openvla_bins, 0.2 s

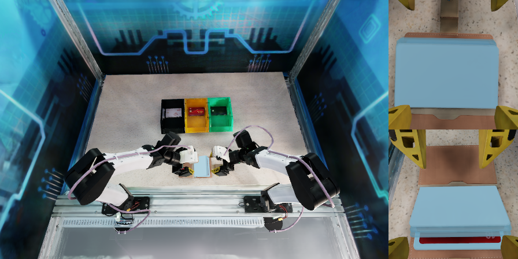R 84 153 933, -83 31 46, -3 -85 52, 65. L -12 161 938, 71 35 61, 3 85 -52, 59. Camera 942, -1 -50 -86

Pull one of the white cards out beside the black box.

128 128 128 128 128 128 181 128 128 128 128 128 128 166
